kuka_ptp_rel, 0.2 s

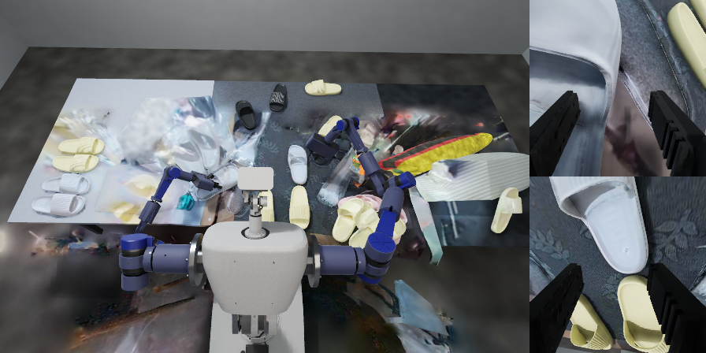R joints 21 61 39 -64 75 94 46, 609 -292 176, 0 31 -95, -34 -89 -29, 36. L joints 12 73 -62 -82 -72 79 16, 485 227 65, 6 -76 -65, -68 -51 53, 40. Camera -183 -27 1412, 48 0 -88, 1 -100 1

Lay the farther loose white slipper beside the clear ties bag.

R: GRIP(35.9)
L: PTP_REL {A1 -0.38, A2 1.70, A3 0.96, A4 1.63, A5 1.13, A6 -1.11, A7 0.08}
L: GRIP(39.5)
